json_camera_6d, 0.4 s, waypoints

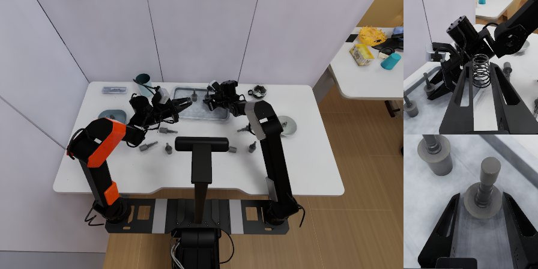R 29 -182 1085, -60 -26 76, 71 -60 36, 41. L -49 -127 821, 90 -37 23, 44 79 -44, 17. Camera 873, 2 -49 -87
{"right": {"position": [0.029, -0.182, 1.085], "rotation": [-0.366, -0.754, -0.545, 0.711, -0.605, 0.359], "gripper": 0.041}, "left": {"position": [-0.049, -0.127, 0.821], "rotation": [0.016, -0.492, -0.870, 0.438, 0.786, -0.436], "gripper": 0.017}}

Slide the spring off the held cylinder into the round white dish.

{"right": {"position": [0.049, -0.202, 0.985], "rotation": [-0.387, -0.797, -0.464, 0.751, -0.564, 0.342], "gripper": 0.042}, "left": {"position": [-0.024, -0.114, 0.853], "rotation": [0.018, -0.497, -0.867, 0.487, 0.762, -0.427], "gripper": 0.003}}
